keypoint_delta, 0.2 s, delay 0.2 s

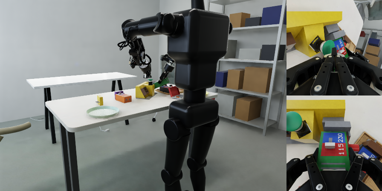R 139 266 1581, -46 87 17, 34 0 94, 69. L 52 210 1512, 30 64 71, 26 -77 59, 0. Camera 369, 0 23 97, 100 0 0

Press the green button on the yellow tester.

R500500500514500538486500462 L500524500501500499501500499
